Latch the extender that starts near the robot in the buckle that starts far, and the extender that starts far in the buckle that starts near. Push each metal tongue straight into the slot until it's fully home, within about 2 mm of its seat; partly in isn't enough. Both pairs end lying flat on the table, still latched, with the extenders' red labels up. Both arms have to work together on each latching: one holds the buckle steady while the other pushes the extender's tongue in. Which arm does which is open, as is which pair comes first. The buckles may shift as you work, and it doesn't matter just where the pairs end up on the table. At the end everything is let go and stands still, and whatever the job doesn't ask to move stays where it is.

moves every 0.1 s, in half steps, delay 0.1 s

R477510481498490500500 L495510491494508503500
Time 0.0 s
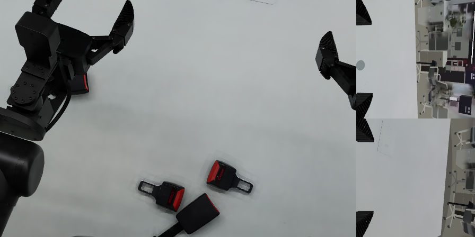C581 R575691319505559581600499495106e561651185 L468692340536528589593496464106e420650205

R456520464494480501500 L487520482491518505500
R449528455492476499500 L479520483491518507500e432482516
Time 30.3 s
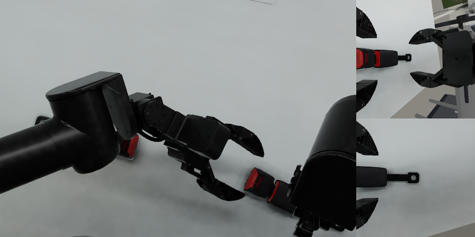C581 R560719247518598491457500410072e598599253 L532717261574556463455500410071e415647246

done
